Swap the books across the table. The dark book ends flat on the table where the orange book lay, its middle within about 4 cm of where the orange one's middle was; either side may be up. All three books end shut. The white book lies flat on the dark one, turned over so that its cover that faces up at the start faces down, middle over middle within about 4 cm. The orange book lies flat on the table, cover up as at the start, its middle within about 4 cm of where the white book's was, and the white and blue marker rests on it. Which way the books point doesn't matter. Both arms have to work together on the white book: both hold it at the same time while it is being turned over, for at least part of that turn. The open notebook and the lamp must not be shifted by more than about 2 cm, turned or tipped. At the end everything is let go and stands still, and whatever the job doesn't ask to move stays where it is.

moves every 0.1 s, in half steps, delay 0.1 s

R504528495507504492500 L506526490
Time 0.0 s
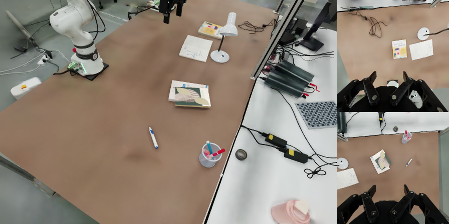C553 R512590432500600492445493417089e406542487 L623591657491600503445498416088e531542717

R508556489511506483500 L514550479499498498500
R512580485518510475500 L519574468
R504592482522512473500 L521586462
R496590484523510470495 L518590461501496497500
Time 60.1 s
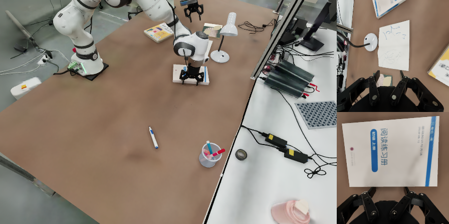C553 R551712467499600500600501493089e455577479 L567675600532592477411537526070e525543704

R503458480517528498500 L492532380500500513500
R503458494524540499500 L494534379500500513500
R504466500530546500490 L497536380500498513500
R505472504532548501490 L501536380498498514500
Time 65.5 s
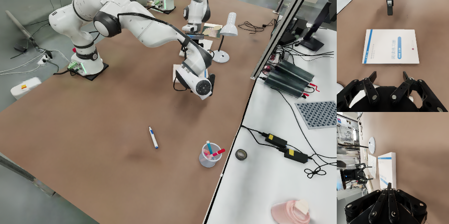C553 R552695461504564577496577436000e453595453 L555701521498591458400501506088e540594654

R500574500 L498550492
R507566496 L499542489
R512562496 L500538482
R514556497 L503534476
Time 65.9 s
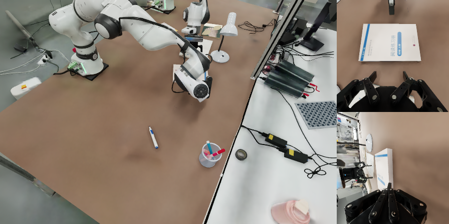C553 R549702463503563578496578437000e454597452 L554706523498592460400500507088e540595653

R518544504 L503530471
R520538512 L504530469
R520530517 L504524464
R520524521 L505518461
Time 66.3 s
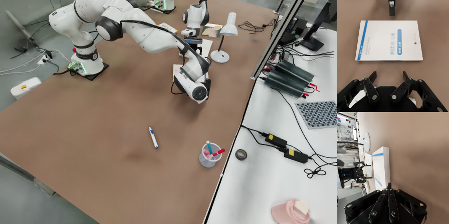C553 R549705464503563578496578437000e454599452 L554710522498592461400500507088e540598652

R520520521 L505514461
R517518516 L505512466
R515516508 L505512466
R514514502 L504510464
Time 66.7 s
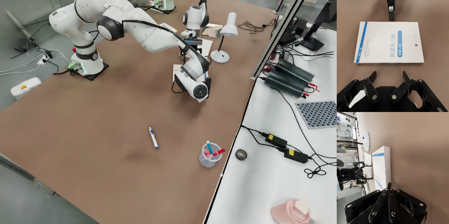C553 R550706466502563577497577437000e455599453 L554710520498591459400500506088e540600652

R513514500 L505510466
R513514500 L505510470
R513514500 L505512475
R512512501 L505512479
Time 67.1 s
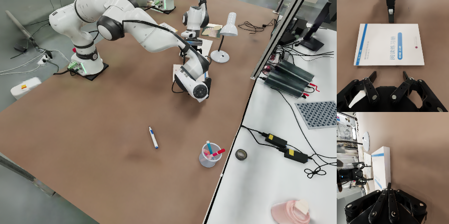C553 R550707466503564577497577436000e455599453 L554710518498591459400500506088e539602651

R508510503 L505512484
R506506503 L505512484
R505506502 L505510484
R503504501 L504506487
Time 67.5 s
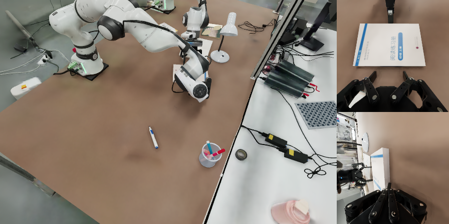C553 R551708467504564576496576436000e455599454 L554711517498591459400500506088e539604650

L502502490
L500498496
R503498496 L497494499
R503498496 L498494501
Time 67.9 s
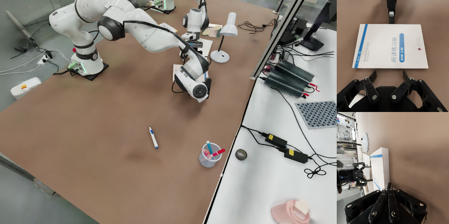C553 R551708467504564576496577436000e456599454 L555712515498591458400501506088e539607650

R503498496 L497496504
R503498496 L498498505
R503498496 L498498505
L498498505
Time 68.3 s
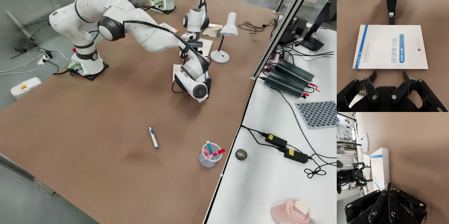C553 R551708467504564576496576436000e456600454 L555712515498591458400501506088e539607650

L498498505
L498498505
L498498505
L498498505
L500498504
